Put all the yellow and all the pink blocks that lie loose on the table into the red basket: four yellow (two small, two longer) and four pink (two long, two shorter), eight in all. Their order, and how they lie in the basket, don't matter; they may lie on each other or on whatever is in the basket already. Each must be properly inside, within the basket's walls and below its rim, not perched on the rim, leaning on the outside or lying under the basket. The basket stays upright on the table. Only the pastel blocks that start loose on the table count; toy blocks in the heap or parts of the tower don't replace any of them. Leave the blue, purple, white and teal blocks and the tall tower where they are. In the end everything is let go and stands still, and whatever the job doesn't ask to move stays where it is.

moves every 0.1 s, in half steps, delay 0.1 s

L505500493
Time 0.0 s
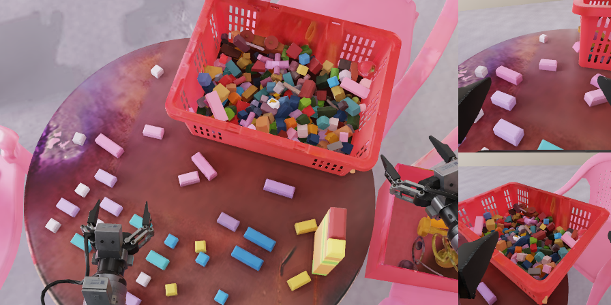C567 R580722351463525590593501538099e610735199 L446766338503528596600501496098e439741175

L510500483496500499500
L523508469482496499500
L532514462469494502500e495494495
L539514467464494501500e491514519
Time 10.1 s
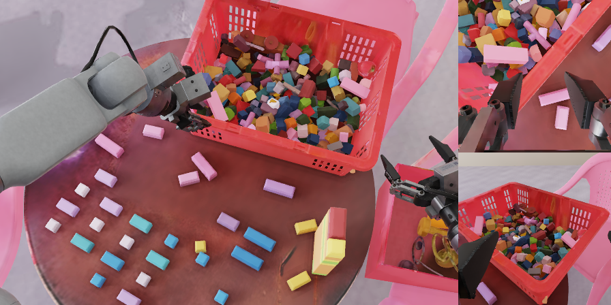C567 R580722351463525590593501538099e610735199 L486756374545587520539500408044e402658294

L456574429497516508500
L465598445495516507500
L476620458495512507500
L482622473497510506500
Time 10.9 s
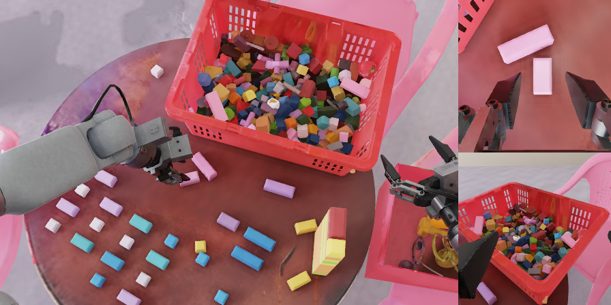C567 R580722351463525590593501538099e610735199 L476791359541591511527499404045e400668295

L500512502
L499504504
L499500506
L499500506
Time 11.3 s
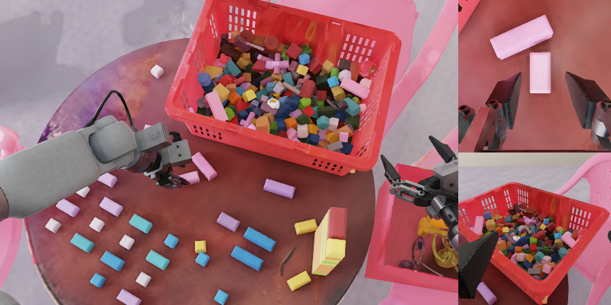C567 R580722351463525590593501538099e610735199 L476793359541591511527499404045e400671295

hold
hold
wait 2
L504516501500502500500
L508530501
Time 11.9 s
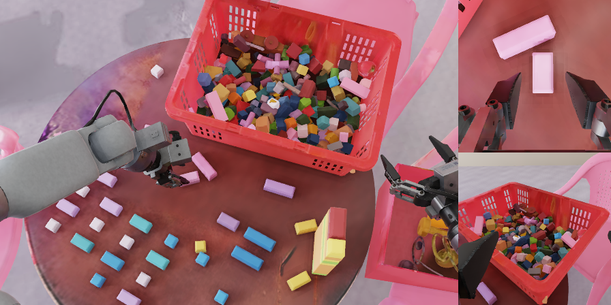C567 R580722351463525590593501538099e610735199 L476794360541590511527500404045e400672296

L506540501
L504540503
L500530502500500502493
L500518500500500502493
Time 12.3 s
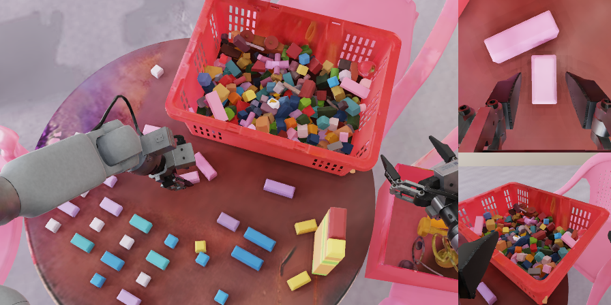C567 R580722351463525590593501538099e610735199 L478801360541591511526500403043e402675298

L500508500500500500460
L498506498500500500460
L498502500500500500472
L498502500500500502479
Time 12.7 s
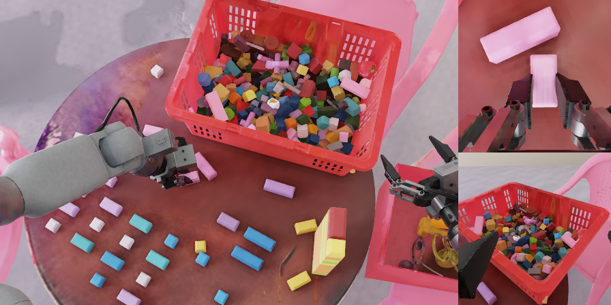C567 R580722351463525590593501538099e610735199 L478802361541590511526500403022e403676298

L498502500500500502479
L498502498500500500478
hold
L496502497
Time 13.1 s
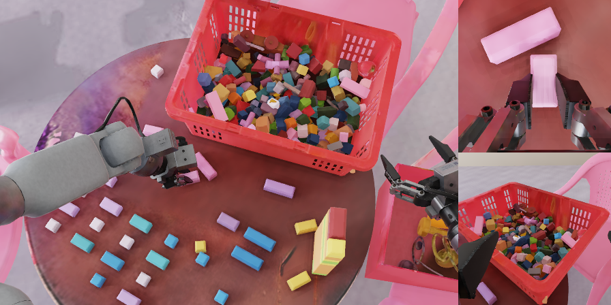C567 R580722351463525590593501538099e610735199 L478802361541590511526500403022e403676298

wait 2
L498484498
L498468498
L502422500
L506386501503500496490
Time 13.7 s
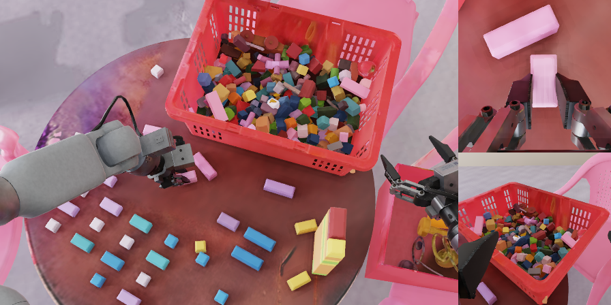C567 R580722351463525590593501538099e610735199 L476796360540591510526499404022e400673296

L519358511506500487490e456454453
L529354512505500480490e455468447
L545360527508496475490
L561368541510496473490
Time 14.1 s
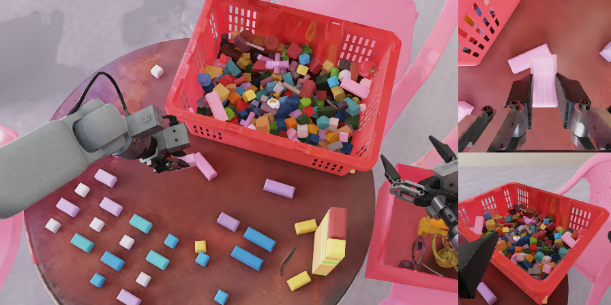C567 R580722351463525590593501538099e610735199 L481769363550585515529500404022e395666290

L583400554507496477490
L599422571507496481490
L612460582506494489490
L613486589503494494490e582528576
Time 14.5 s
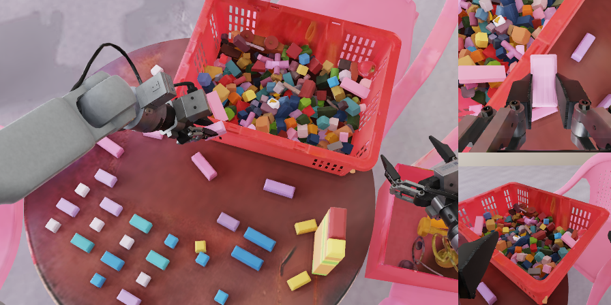C567 R580722351463525590593501538099e610735199 L500753375560577520532500405022e402665295

L613518585499494504490e605534586
L607534588497492510490
L590566577496492516490
L575588571495492518490
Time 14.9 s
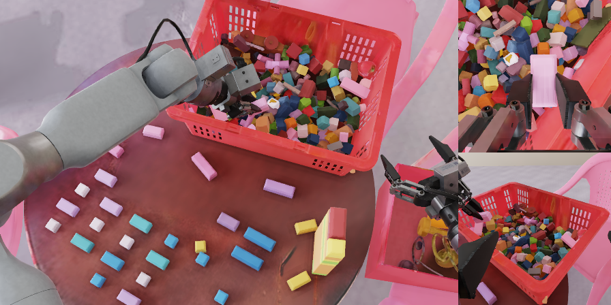C567 R580722351463525590593501538099e610735199 L522761390554582520535500406022e423672310

L549602553494494513490
L533598541497496510490
L511578534499496506490
L513560522499496504490
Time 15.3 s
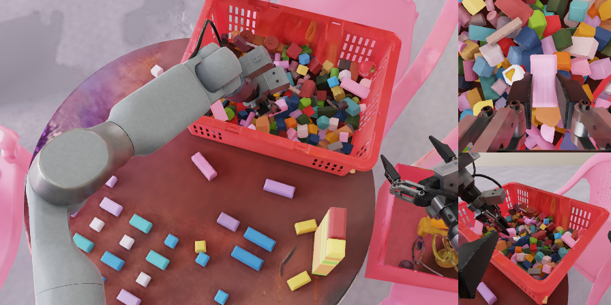C567 R580722351463525590593501538099e610735199 L531781397547586518536500407022e443681317

L508534515
L507518509
L505510505500500498518
L506508501500502498518
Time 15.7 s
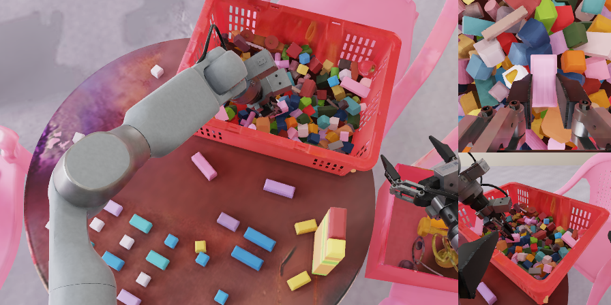C567 R580722351463525590593501538099e610735199 L531786399546587519538500408024e448686318

L504506499500502500515
L504496501500500500505
L504496503
L506494503
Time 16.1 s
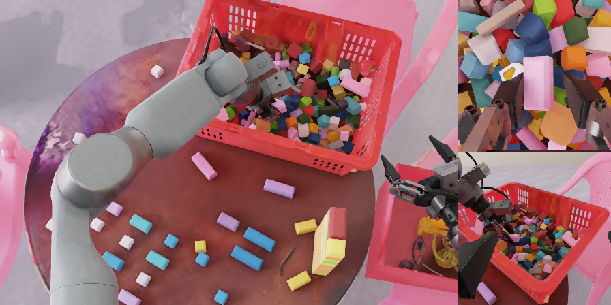C567 R580722351463525590593501538099e610735199 L531787399546587518538500407039e448686318

L506494501
L504496501
hold
hold
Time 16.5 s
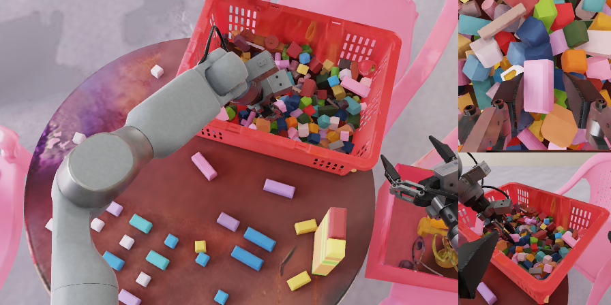C567 R580722351463525590593501538099e610735199 L532787399546587519538500407039e448685318

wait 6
L498484498
L499468494
L499426482
L499398465
L501382437
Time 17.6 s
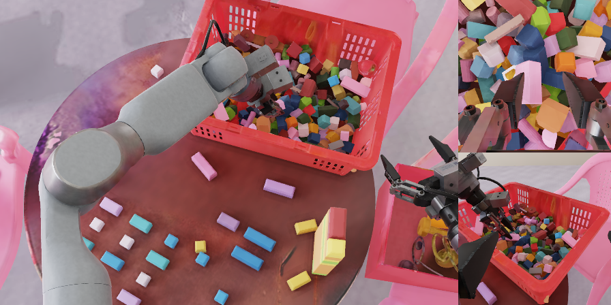C567 R580722351463525590593501538099e610735199 L530774397545587519539500408039e441678316

L501388409502502498500
L501412379501502496500
L502432359501502494500
L502462343
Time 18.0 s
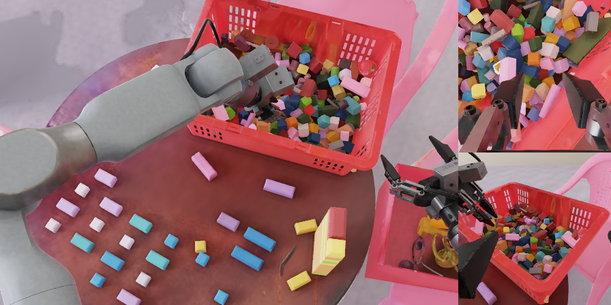C567 R580722351463525590593501538099e610735199 L528755378547586522542500409039e424667310

L503476339501502496500e427470457
L503496337e441480461
L501510338502502498500
L507524337501502496506
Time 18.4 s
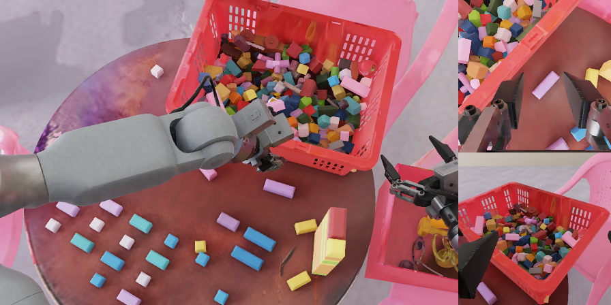C567 R580722351463525590593501538099e610735199 L528752350548584524544501410039e411665304

L513530336499502496506
L520542341498500498505e505506505
L526552346500500498500e527506520
L528572359
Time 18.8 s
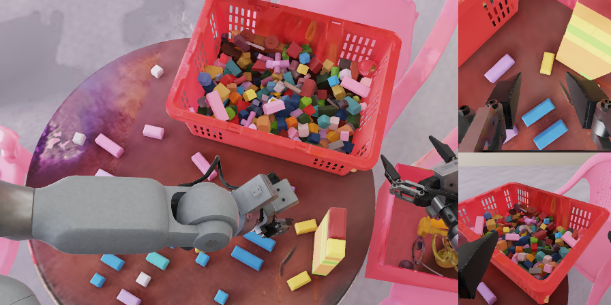C567 R580722351463525590593501538099e610735199 L532760321550582527546501411045e410670303

L530586371498502498500
L526604401
L521614424
L512606459
